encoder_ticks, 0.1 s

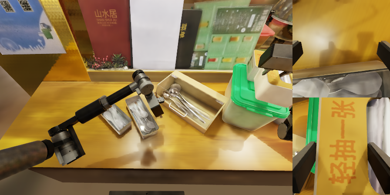R joints 151 -68 -89 -110 2 142 7, 570 -496 374, 44 -29 -85, -41 -91 11, 46. L joints -128 -104 149 -77 -29 88 5, 585 -63 100, 10 -32 -94, -94 -33 1, 70. Torso joints 555. Base. Head 0 50. Camera 146 -1 734, 64 0 -77, 0 -100 0
3771,1275,1032,800,2067,3664,2125,46,594,862,3748,1175,1718,3044,2105,70,555,0,0,2048,2048,2614

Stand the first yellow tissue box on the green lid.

3765,1275,1034,801,2069,3655,2124,1,594,862,3748,1176,1718,3037,2112,82,555,0,0,2048,2048,2614
